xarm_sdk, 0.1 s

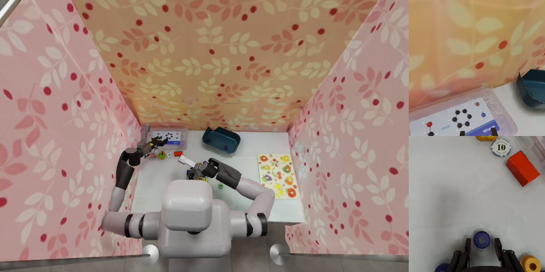R 358 52 29, 25 43 -87, 87 -50 0, 36. L 532 217 149, 68 -47 -56, -43 -88 20, 41. Camera -90 -34 1338, 47 0 -88, -1 -100 0
right.set_servo_cartesian([358.4, 52.4, 28.8, 179.9, -30.0, 60.1])
right.set_gripper_position(437)
left.set_servo_cartesian([532.3, 217.0, 148.8, 160.4, -53.2, -10.4])
left.set_gripper_position(491)

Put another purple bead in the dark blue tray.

right.set_servo_cartesian([360.1, 58.8, 19.5, 180.1, -30.0, 60.1])
right.set_gripper_position(439)
left.set_servo_cartesian([532.2, 217.0, 148.9, 160.5, -53.2, -10.5])
left.set_gripper_position(509)
